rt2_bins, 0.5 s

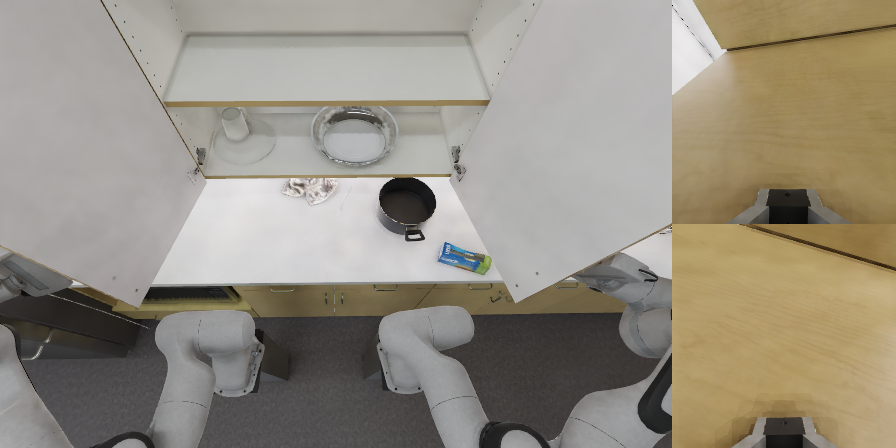R 128 -587 558, 49 87 9, 35 -10 -93, 0. L 130 540 570, 56 -80 -22, 9 -21 97, 0. Camera -160 -46 1230, 48 -1 -88, -1 -100 1

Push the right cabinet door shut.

0 131 160 129 131 123 120 255 128 128 128 128 128 128 255
